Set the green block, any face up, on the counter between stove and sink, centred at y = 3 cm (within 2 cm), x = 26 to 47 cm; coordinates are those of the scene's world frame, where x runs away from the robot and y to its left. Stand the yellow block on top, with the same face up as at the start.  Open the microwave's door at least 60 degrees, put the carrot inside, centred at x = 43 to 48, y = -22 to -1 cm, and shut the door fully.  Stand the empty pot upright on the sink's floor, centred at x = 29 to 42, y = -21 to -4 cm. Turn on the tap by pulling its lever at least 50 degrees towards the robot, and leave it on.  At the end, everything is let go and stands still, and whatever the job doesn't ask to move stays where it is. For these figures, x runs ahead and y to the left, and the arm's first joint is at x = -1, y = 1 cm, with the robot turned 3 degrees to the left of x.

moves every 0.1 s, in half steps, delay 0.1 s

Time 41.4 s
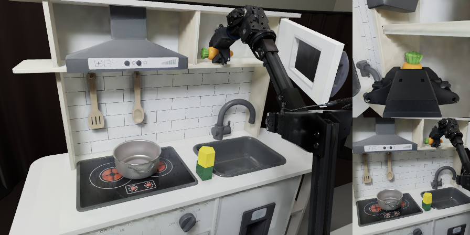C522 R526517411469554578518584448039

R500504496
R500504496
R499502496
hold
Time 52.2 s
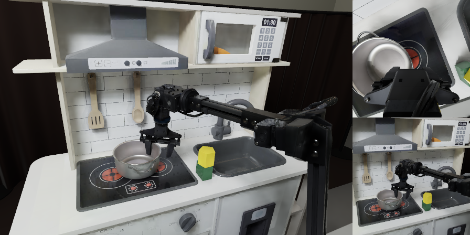C522 R494577377496598521400495505037

R499510503
R498496501
R498488501
R498488501
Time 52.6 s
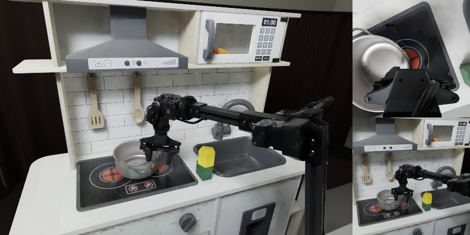C522 R494581376497598521400496504037

R497488499
R498488501
R498488501502504506500
R498488501
R498486501
R498486501
R498486501
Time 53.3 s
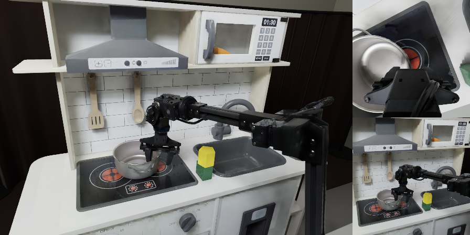C522 R494582376497598521400495505037

R498486501
R498486501
R499486503501500504463
R499486503501500504463
R499486503501502504477
R498486501501502504494
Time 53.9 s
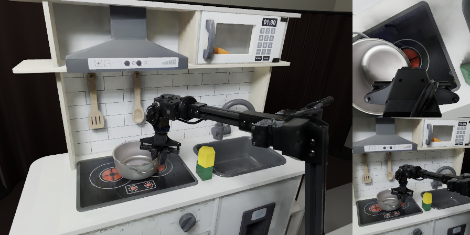C522 R494582376496598521400495506007

R498488501501500504494
R498488501502500506494
R504460505
R509434507501498504494
R541406519502490506494
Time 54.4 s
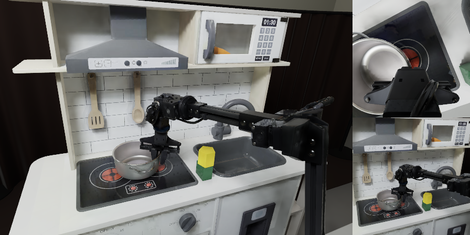C522 R494580376497598520400496506007

R570390527503480507494
R603390529504480509494
R620392523507480512494
R630414532508480510494
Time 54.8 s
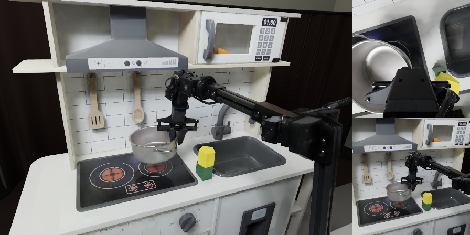C522 R507567380496599515401498487006

R632434544508480510494
R634458560505482509494
R631472568507484506494
R626498572505486507494
